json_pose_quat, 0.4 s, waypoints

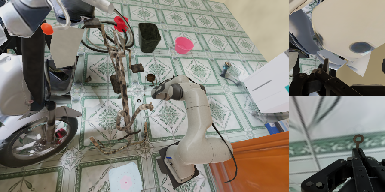R 607 -626 24, 23 -9 -97, 38 92 1, 4. L 357 734 829, 46 -1 -89, 3 100 0, 87. Camera 81 -3 1218, 39 -34 -86, -37 -91 19
{"right": {"position": [0.607, -0.626, 0.024], "rotation": [0.121, 0.194, 0.973, -0.021], "gripper": 0.004}, "left": {"position": [0.357, 0.734, 0.829], "rotation": [0.237, 0.016, 0.971, -0.003], "gripper": 0.087}}

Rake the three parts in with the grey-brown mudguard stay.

{"right": {"position": [0.501, -0.601, 0.036], "rotation": [0.109, 0.178, 0.978, -0.019], "gripper": 0.000}}
